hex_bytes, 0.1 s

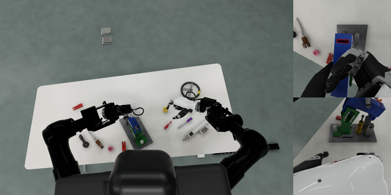R 118 1054 381, -71 58 -39, -48 0 88, 56, tips -35 106 225, -28 177 203, -40 120 159, -60 125 150, -80 130 142. L -105 1061 360, -19 97 -17, 85 25 46, 36, tips 36 117 224, 31 171 207, 41 123 159, 61 128 151, 82 135 145. Camera 1224, -1 91 41, 100 2 0

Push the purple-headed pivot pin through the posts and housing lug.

800800800800800800668800800800800800800800800800800800800800800800801806818800800800FFF800800800800800800800800800800800800800800800
